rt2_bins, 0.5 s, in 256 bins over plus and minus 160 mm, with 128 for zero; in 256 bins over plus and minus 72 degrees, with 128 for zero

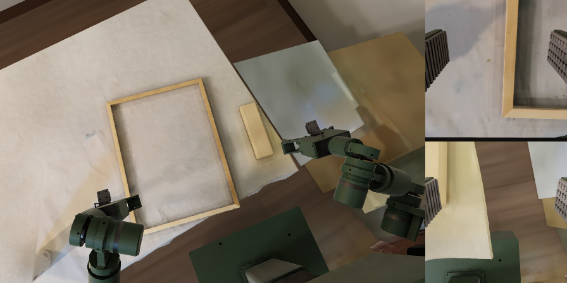R 402 -183 94, 37 -2 -93, -7 -100 -1, 80. L 418 353 93, 23 -2 -97, -9 -100 0, 71. Camera 230 155 1061, 26 -11 -96, -38 -92 0

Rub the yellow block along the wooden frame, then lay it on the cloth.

0 150 191 107 127 125 126 37 131 114 112 128 130 125 68
